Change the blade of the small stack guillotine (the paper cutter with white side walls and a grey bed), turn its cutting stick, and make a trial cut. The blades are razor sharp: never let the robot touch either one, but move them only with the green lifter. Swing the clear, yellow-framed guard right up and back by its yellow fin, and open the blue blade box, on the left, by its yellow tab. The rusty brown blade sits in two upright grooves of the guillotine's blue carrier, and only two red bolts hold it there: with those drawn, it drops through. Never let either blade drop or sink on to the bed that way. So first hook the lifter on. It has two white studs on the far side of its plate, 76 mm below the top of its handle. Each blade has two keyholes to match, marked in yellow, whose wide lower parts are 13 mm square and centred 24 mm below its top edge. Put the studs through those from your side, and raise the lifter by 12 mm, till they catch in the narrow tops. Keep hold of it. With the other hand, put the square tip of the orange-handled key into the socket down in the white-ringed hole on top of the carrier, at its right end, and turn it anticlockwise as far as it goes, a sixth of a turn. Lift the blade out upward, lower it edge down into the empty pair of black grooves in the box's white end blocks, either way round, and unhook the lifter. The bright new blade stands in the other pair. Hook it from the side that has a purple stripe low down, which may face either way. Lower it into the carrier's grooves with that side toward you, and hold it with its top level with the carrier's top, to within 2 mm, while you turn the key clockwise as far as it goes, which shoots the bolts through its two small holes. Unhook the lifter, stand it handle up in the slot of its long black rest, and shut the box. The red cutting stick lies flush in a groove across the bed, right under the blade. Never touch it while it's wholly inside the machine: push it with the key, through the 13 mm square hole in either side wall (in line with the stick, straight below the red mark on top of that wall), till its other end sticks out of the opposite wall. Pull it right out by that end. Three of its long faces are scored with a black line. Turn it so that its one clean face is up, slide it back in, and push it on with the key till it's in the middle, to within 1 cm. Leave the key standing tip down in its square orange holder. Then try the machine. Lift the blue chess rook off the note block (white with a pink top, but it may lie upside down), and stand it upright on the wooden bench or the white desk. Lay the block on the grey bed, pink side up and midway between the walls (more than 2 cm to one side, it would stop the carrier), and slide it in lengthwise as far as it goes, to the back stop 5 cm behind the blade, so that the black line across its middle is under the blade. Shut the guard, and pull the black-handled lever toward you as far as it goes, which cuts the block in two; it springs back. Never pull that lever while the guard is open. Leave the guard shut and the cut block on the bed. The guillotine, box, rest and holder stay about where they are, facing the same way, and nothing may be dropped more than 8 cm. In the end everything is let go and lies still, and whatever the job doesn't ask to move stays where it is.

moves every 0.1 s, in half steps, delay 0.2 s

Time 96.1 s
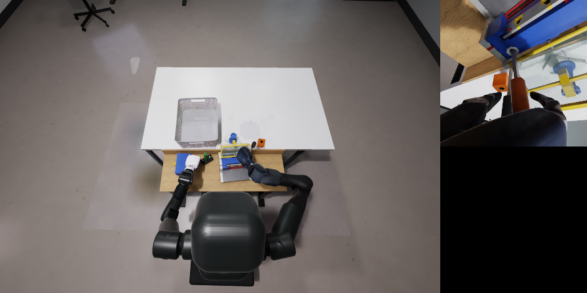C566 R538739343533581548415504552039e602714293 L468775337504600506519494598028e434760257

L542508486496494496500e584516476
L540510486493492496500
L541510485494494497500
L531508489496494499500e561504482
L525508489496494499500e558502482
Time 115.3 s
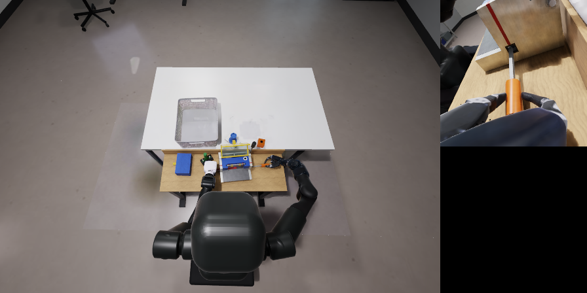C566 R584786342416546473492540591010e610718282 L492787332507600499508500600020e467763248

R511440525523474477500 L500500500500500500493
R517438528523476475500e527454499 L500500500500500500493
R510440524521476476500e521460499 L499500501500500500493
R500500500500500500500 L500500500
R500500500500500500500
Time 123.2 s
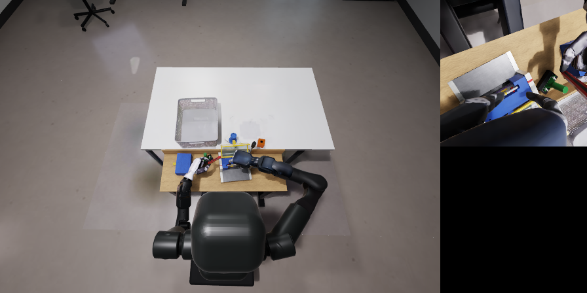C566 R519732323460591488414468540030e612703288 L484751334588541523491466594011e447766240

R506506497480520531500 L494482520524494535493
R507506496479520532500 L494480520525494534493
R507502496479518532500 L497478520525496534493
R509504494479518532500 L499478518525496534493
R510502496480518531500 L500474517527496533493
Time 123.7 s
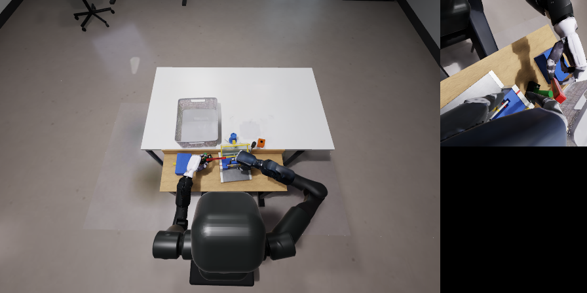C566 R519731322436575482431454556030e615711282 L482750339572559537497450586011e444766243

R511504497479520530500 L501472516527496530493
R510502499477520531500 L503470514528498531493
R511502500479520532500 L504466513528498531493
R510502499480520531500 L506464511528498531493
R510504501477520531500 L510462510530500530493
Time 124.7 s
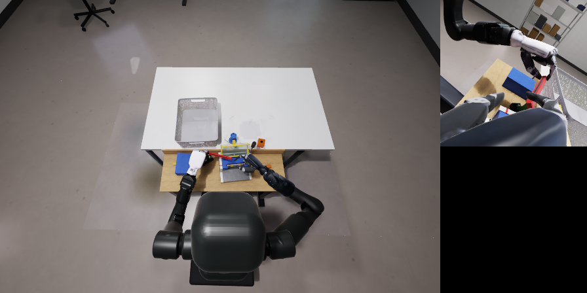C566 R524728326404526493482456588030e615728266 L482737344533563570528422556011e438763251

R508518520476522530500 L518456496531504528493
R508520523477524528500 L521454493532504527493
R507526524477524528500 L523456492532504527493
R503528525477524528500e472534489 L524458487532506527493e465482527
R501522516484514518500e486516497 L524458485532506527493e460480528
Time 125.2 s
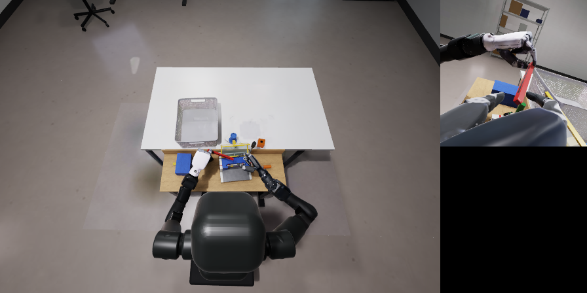C566 R526731331400502509508472596030e611737261 L486727344520549585549420534011e434761255

R497508503494504506500 L521458485534506528493
R503496503 L523458483532506527493
R503496503 L523460483532506527493
R504498501 L526460480532508527493
L524464479532508527493
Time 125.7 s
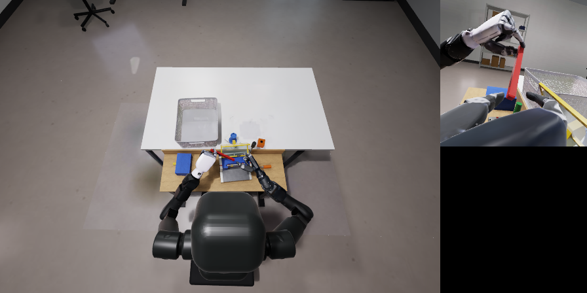C566 R526734333401496516516480597030e608740260 L491719340514528595568428511011e428758260

L523464477534508528493
Re508488509 L521468479532506527493e465472532
Re510486510 L514478486521504516493e472476525
L513480487520504514493
R503494503 L511480486523504517493
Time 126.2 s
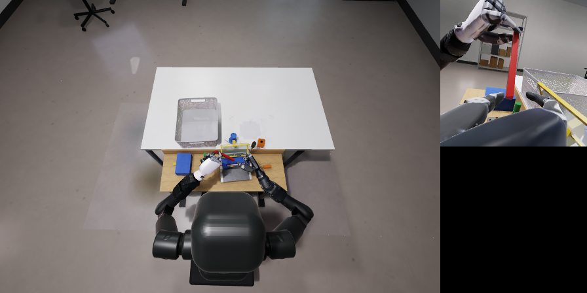C566 R526735333401495516517481597030e608740260 L495712336514506599582444492011e422753266

L513478484521504516493
L509484492513502510493
L509488492511504509493
L507488490514504511493
L509488489516502513493
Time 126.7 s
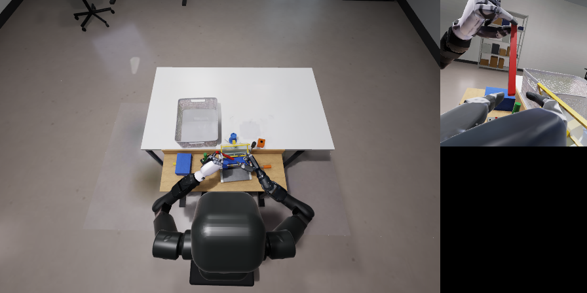C566 R527734333401495517517480597030e609739261 L497708334516496599587453484011e419750269

L509486489516502513493
Re506490509 L510488490514504511493e483478520
Re506490509 L506490494508502506493e484482516
L501494499
L501496499
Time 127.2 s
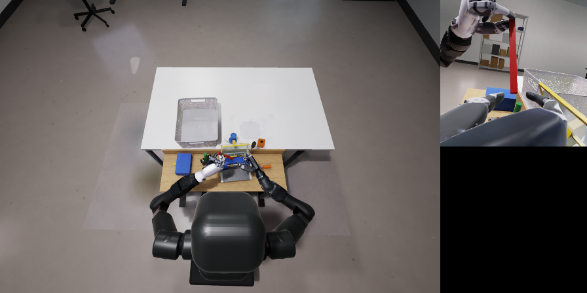C566 R526735332401495516517481597030e609738261 L499706332518487598590462479011e417748271

L501496499
L500496500
L500496500
L500496500
hold
hold
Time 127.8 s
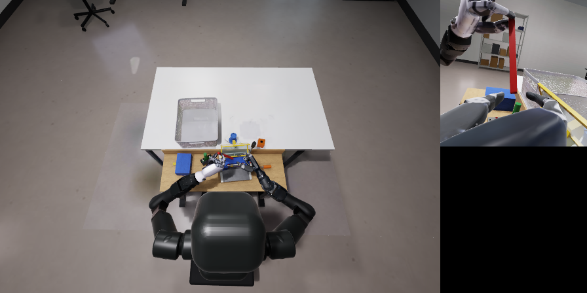C566 R527734333401495516517480597030e609738262 L499706332518487597590462478011e416747272

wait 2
R487500501
R476498501
R479498501501498499500
R476496499
R476498501
R476500501
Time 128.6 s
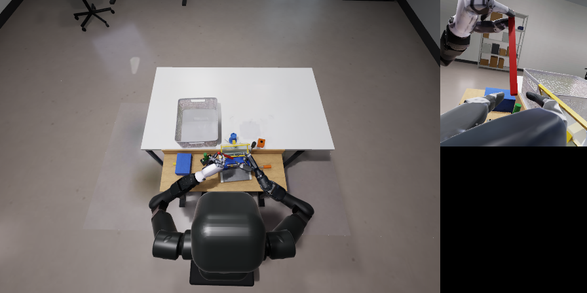C566 R524734333401495516517480596030e608738264 L499706332518487597590462478011e416747272

R483498500e494494517
R486498500e497492517
R486494503
R484492504
R484496501
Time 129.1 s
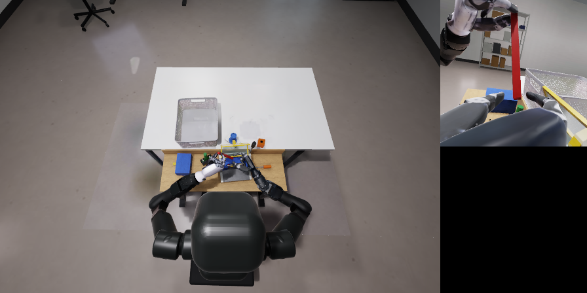C566 R520734334401496516516480597030e606738266 L499706332518487597590462478011e416747272

R487500499500500500467
R492500500500500500467e499496510
R494502500500498500491e500494508
R499496501
hold
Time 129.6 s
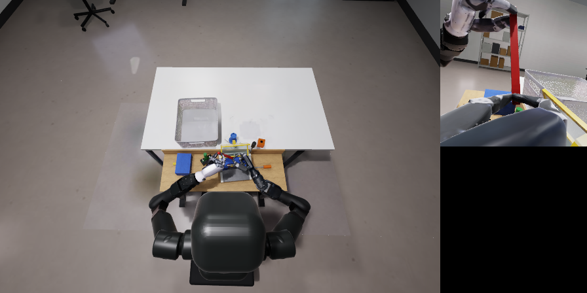C566 R518733334401495516516480596000e605738268 L499706332518486597590463478011e416747272

hold
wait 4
R500500500500500500534
R500500500500500500534
R500502500500500500520
R500502500500500500505
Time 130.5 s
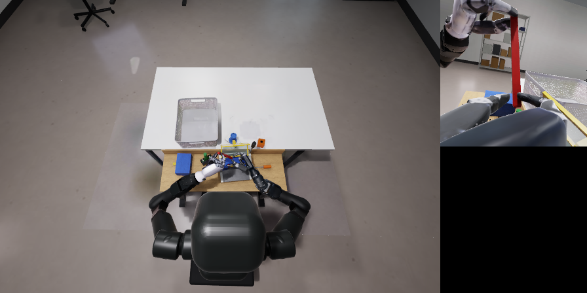C566 R518733334401495515516479597025e605737268 L499706332518486597590463478011e416747272

hold
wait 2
R496502504
R493504507501500504500
R491504508
R490502504501500504470
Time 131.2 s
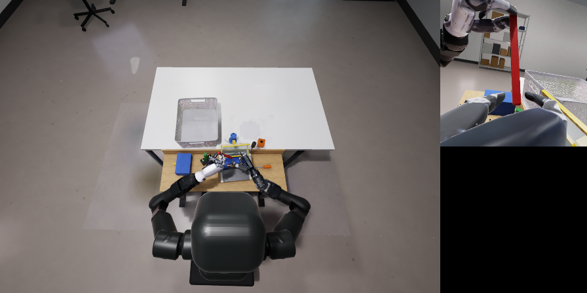C566 R518734335401495516517479596027e605738269 L499706332518486597590463478011e416747272

R494500500501500501470
R496500499501498501492
R496500499500498500494
R496500499500500500494
R496500499500500500494
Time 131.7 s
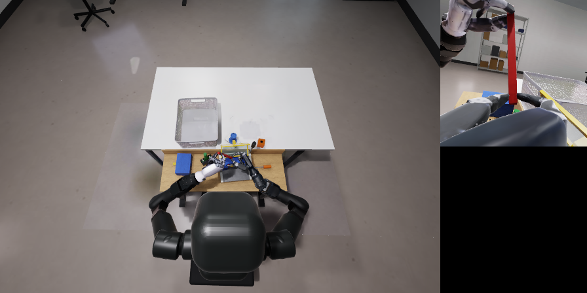C566 R517734335401493516517479596010e604739269 L499706332518486597590463478011e416747272

R497500500
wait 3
L500500500500500500529
L500500500500500500529
L500500500500500500517
L500500500500500500505
hold
hold
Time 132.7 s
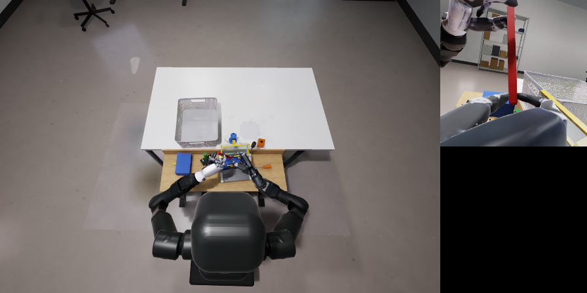C566 R517735335401494516517479596010e603739269 L499706332518486597590463478030e415747270

hold
L492508472
L483514443497500500500
L473538476479498499467
L467556521463494497467
L476540530475494500492
R516512507496498487494 L479536532477494500500e484488504
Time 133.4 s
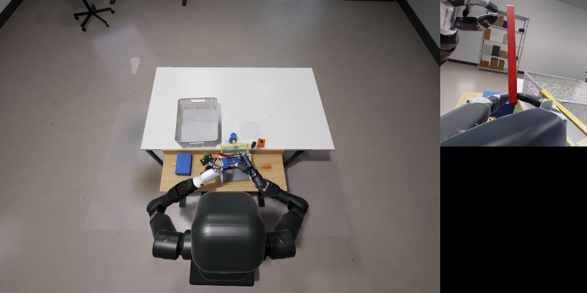C566 R517735335401493515516479596010e605737269 L495711328517499599589457484000e413748267

R531526514492498472494 L479546544467494498500e484484510
R531520514494500475494 L482534538477494500500
R535518516494498475494e535444521 L486530540480492500500
R540526514492496469494e538432527 L484542549469492497500
R540512520497500475494 L489532537477494500500e494484520
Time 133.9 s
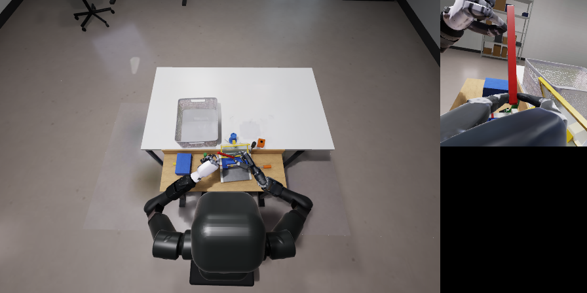C566 R521740336401512512510483598010e609731272 L491720336513521597588453498000e411745268

R547510524497502475494 L494526540477494500500e497480528
R552530519489500469494 L497536548467494501500
R568534520486502466494e534420520 L500536557466492503500
R576530523487504465494e532412521 L508530554466494503500
R564506527497506475494 L513516538479498501500e508468545
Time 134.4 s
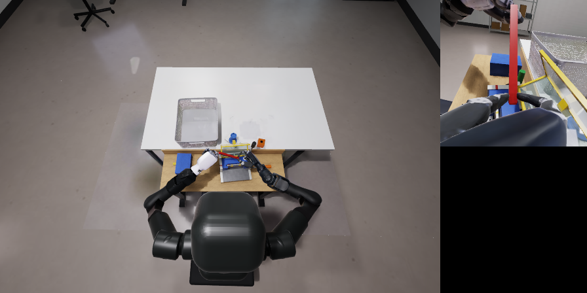C566 R531749338407537507504492600010e615718276 L490730347508547588588456516000e412741275

R565496528499506482494 L517506531483498503500e504460550
R569516516490506479494e521440504 L520510531476500507500
R578524516489508477494e520434506 L521506535477500508500
R582506523496508482494 L524498533480502508500
R583494527499510484494 L531496526477504508500e520446557
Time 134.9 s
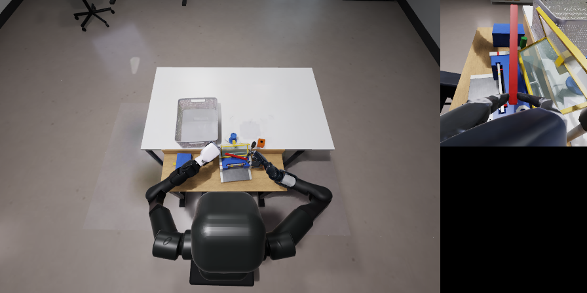C566 R545755340415553506506499600010e620706277 L493734354505563577589462526000e415734285

R583508516494510486494 L531496526477502508500e518436558
R583516510493508487494e516458490 L530490524482502513500
R586518510494508489494e514460492 L527490521480504514500
R585506517500508489494 L531490514479506513500
R581506519503508492494 L528492511480504514500e525430545
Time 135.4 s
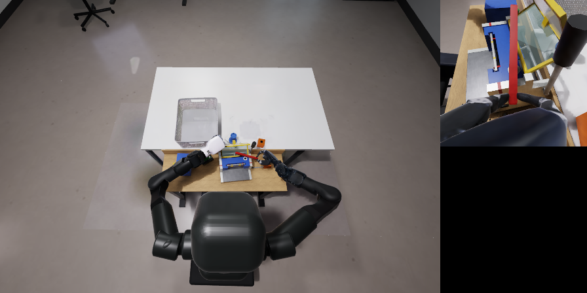C566 R564758344422562507512503599010e624697275 L500735359500580560593477530000e421721298

R581520507500506492494 L525494509480504514500e521424544
R581528502499504490494 L520492511483504517500
R578542496499500487494 L517494511483504514500
R574548497500496489494 L523500503479506513500
R568552495499496490494 L520506500479504513500e532438527
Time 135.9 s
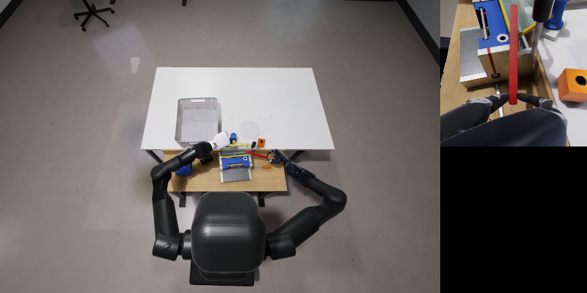C566 R581762346427568509512499599010e626696273 L506736360492590543595494530000e427708306

R554564492499492487494 L513500501489502508500e516442518
R534574486497486486494 L501492507
R521572487497484489494 L500492506
R510552490499490493494
R503544492497492494494 Le494474503
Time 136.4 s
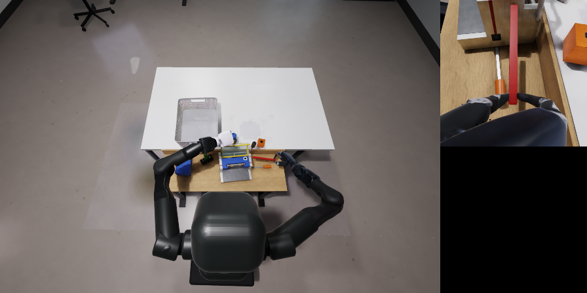C566 R592775345435576503502498600010e624701273 L508736360488592536596501528000e431700309

R499542490497490494494 Le493468504
R497540492497490494494 L494496503
R494534491497492497494 L499498501
R494528491499494499494
R497526492497496497494e494526494 Le497476503
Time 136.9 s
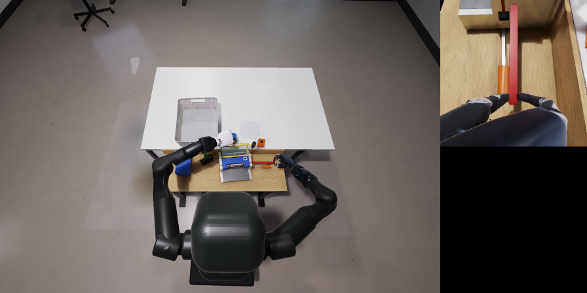C566 R592782344439579498495498600010e622705275 L508736360488592536596501528000e431697310

R499524493497496497494e496526493 Le497472503
R501526490497498497494 L497496503
R501530487497496497494
R499520493
R499512496
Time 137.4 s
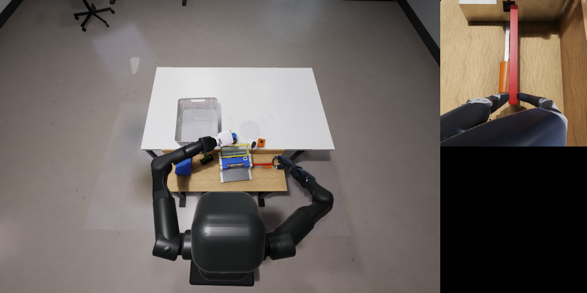C566 R592786343441581496490499600010e621709274 L508736360488592536596501528000e430694310

R500508494 Le499484501
R500506494 Le499486501
R501506496
R500504497
hold
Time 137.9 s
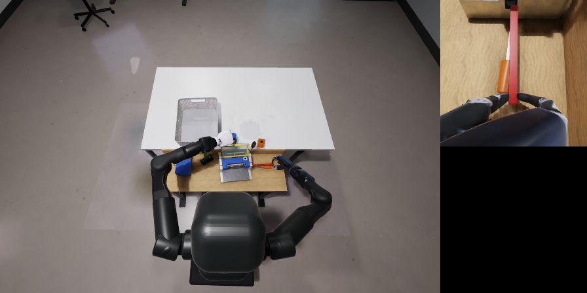C566 R592787343441581495490499600010e620710275 L508736360488593536596501528000e430693310

hold
hold
R496494501501500493494
R491488506503500489494
R489484503500500486494
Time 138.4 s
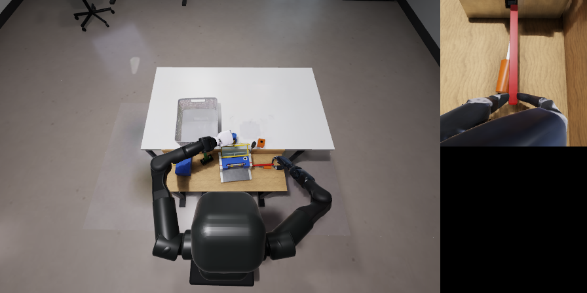C566 R592787343442581496491498600010e620710275 L508736360488593536596501528000e430693310

R489482503501500484494
R494482506503500492494
R500484508
R504490507
R503492506
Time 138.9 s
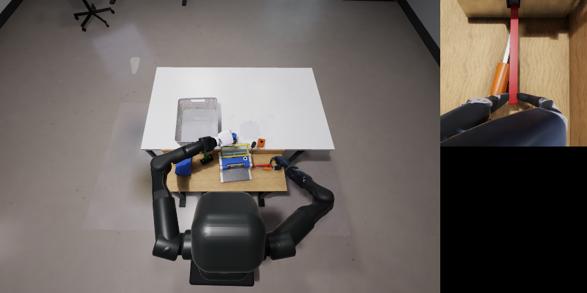C566 R589787342449586494490500599010e621707275 L508736360488593536596501528000e430693310

R503492506
R503492506
R504494504
R503498503
hold
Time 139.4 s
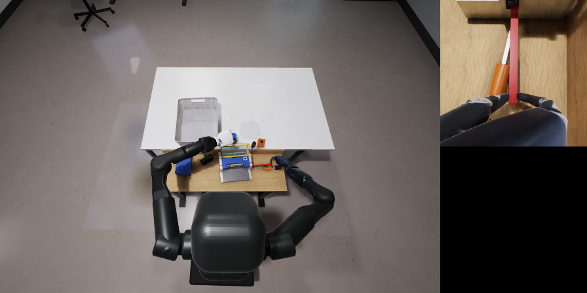C566 R589786342449586495490500599010e621707275 L508736360488593536596501528000e430693310

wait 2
R496500501501496501494
R492500500501492501494
R486502497
R483502497
R482504496
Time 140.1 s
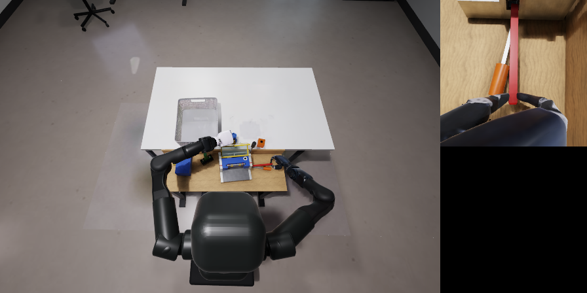C566 R589785343449586495488499599010e621707275 L508736360488593536596501528000e430693310

R477502497
R482502499
R484500499
R484500499
R484502499
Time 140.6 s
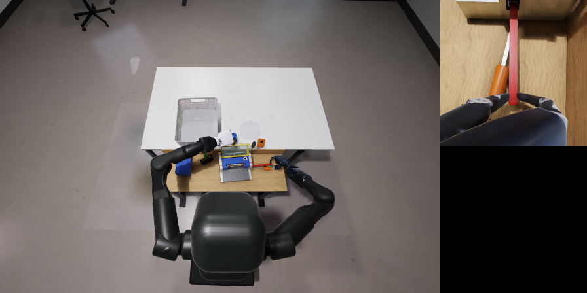C566 R588786342450587495489499599009e621707276 L508736360488593536596501528000e430693310

R484502499
R484502499
R486500497
R493500499
hold
R506500500
hold
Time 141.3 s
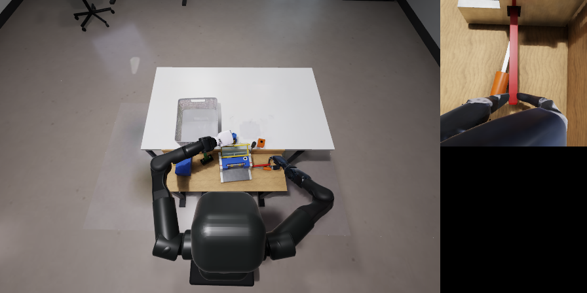C566 R585786342449586494487499599009e621707276 L508736360488593536596501528000e430693310

hold
R493500499
R484500499
R479500499
R476500499
R466500497
R458500497
R452500497
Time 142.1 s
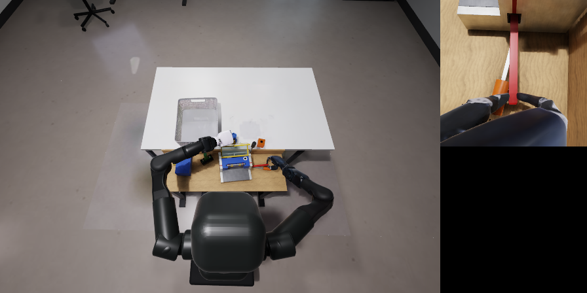C566 R581786341449586494487499599009e620707277 L508736360488593536596501528000e430693310

R449500497
R446498497
R438496497
R441498497
R446500497499502501500
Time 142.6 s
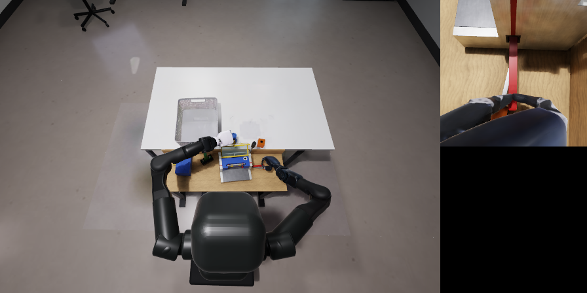C566 R570786340450586494487499599000e618709279 L508736360488593536596501528000e430693310

R448500496
R500500500
R500500500500500500500
R507502501
hold
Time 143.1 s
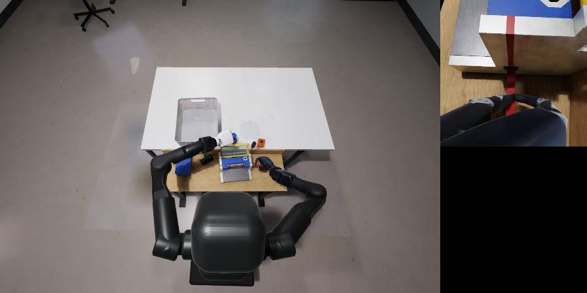C566 R563785340448585494487499599000e616710281 L508736360488593536596501528000e430693310

hold
R503502500
hold
hold
hold
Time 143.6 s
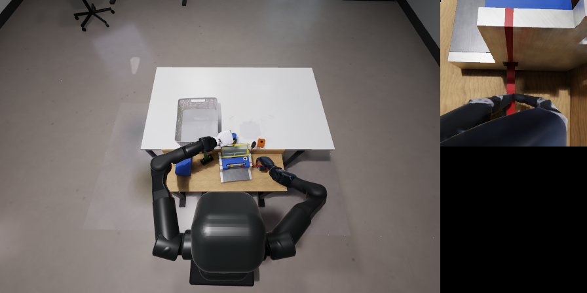C566 R563785340449586495488499599000e616710281 L508736360488593536596501528000e430693310

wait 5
R500500500500500500532
R500500500500500500532
R501502499500500500519
R501502496499500499505
R500502497
hold
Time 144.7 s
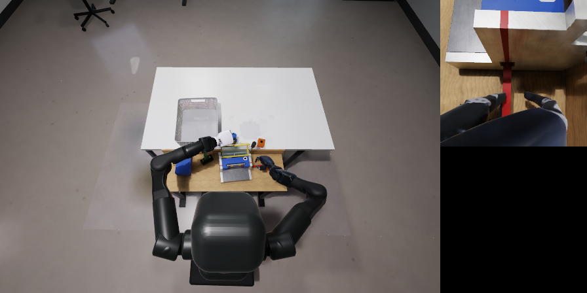C566 R563784341449586496489498599025e616710281 L508736360488593536596501528000e430693310

hold
R520504497497500511500
R538506499496502521500
R555512502497506523500
R561514504499506521500
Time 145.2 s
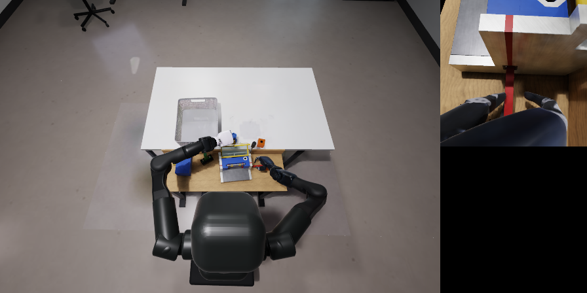C566 R565785340441580493487499599025e616711279 L508736360488593536596501528000e430693310

R540518500499504513500
R523522500
R504512501500502503472
R497504503500500503472
R494498503501500501493
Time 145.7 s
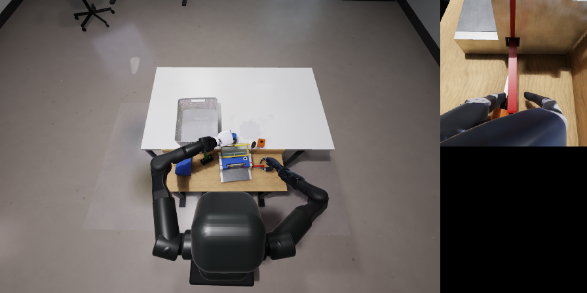C566 R573789340435576494489499599011e618713276 L508736360488593536596501528000e430693310

R496498504501500501493
R496498504501500501493
R489492506503500494493
R480486506504502490493
R467486501503500492493
R453486501
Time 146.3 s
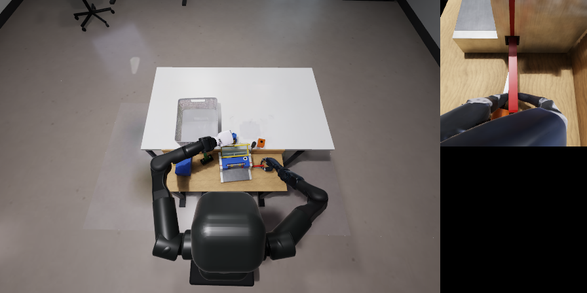C566 R572789340438579495491500600011e617714277 L508736360488593536596501528000e430693310

R450490501
R450492501
R449494500
R449494500
R450496501
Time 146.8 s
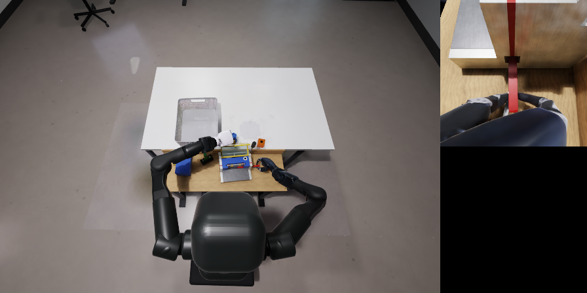C566 R563788339440580494490500600011e616713278 L508736360488593536596501528000e430693310

R442496498
R445496498501496504523e480502523
R446496500501494507523e480502523
R445492501503492508513
R477490506504496504500
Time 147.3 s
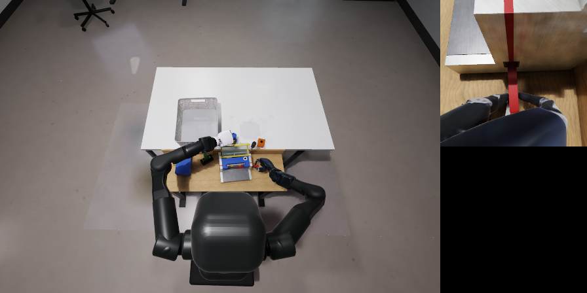C566 R556788338440580494491500600023e615713280 L508736360488593536596501528000e430693310

R497494506
R500494506
R501496504
R521472501500502500521
R541448502499502501521
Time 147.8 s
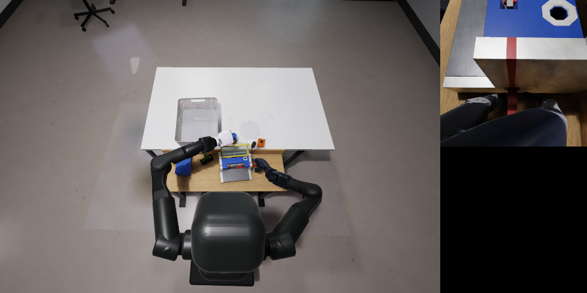C566 R554787339439579494490499599028e614713281 L508736360488593536596501528000e430693310

R568462500501508501512
R585484500503514503505
R578504493500512503500
R582518489497514503500
R578518488497514503500
